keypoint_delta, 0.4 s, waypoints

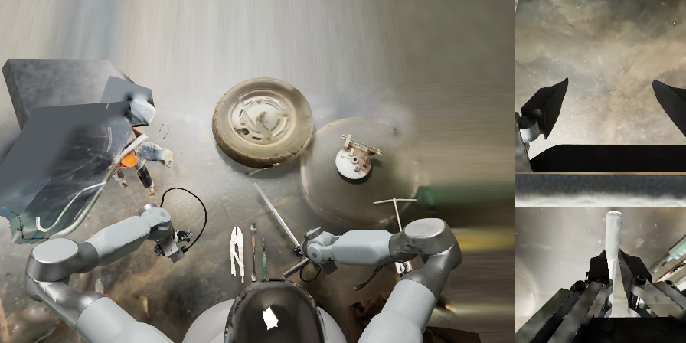R 166 1526 291, -14 97 18, -84 -2 -54, 13. L -290 1475 282, 6 100 -5, -87 2 -50, 85. Camera 1612, 0 93 37, 100 0 0

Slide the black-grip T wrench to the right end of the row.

R554501492499501493516501514 L363510412482500517505502490
